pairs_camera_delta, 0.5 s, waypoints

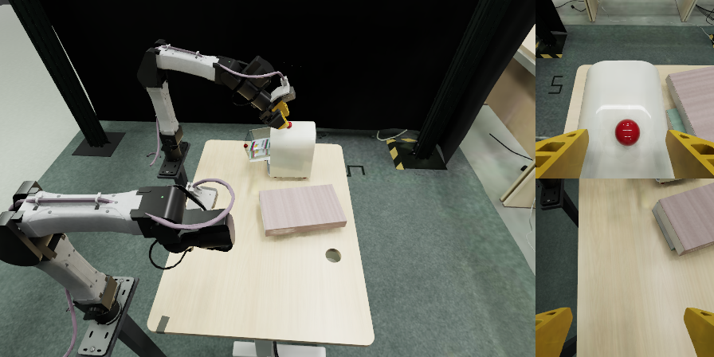R -154 119 721, 5 7 100, 98 16 -6, 93. L 61 -205 1015, 75 49 44, -6 72 -69, 63. Camera 836, 0 -70 -72

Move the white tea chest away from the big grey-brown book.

R: position x=+0 y=+0 z=+0 rotation rx=+0.1 ry=+0.0 rz=+0.0 grip=+1 | L: position x=+6 y=+16 z=+17 rotation rx=+0.1 ry=-0.7 rz=+0.7 grip=-1
